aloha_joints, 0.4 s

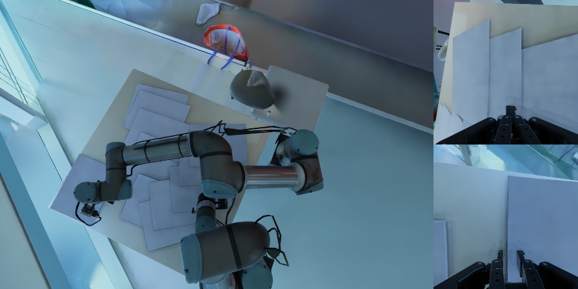R joints 118 -29 43 -113 -94 118, 732 237 35, 17 0 -99, 99 0 17, 25. L joints 37 -68 157 -218 -99 -79, 319 9 40, 26 -59 -76, -30 70 -65, 0. Camera 203 170 1373, 11 -25 -96, -93 -38 0
[0.639, -1.194, 2.746, -3.810, -1.725, -1.384, 0.00, 2.057, -0.501, 0.756, -1.971, -1.646, 2.052, 0.28]

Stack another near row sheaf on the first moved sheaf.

[0.639, -1.194, 2.746, -3.810, -1.725, -1.384, 0.00, 2.063, -0.569, 0.768, -1.925, -1.648, 2.058, 0.27]
